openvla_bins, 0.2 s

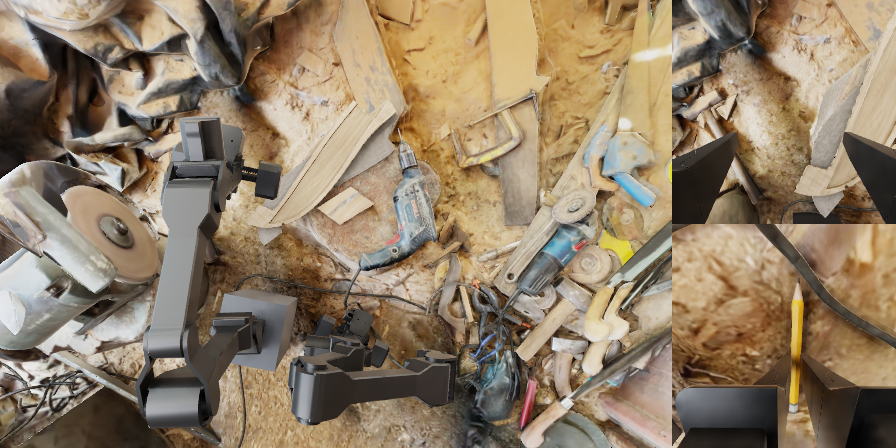R 40 292 1062, 5 2 100, 90 42 -5, 5. L -189 -114 765, 2 -34 94, 98 20 6, 85. Camera 903, 0 -12 -99

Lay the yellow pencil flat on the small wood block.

128 128 128 128 128 128 0 109 122 115 131 124 113 255
